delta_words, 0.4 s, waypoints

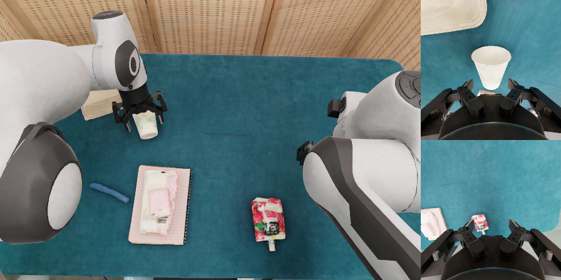R 261 640 189, 0 100 0, 98 0 -19, 85. L -180 810 366, 11 92 -38, 96 0 28, 85. Camera 865, 1 93 37, 100 -1 0

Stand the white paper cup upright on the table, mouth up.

R right 0 tipaway 0 L left 1 down 15 away 17 tipaway 0 close 21
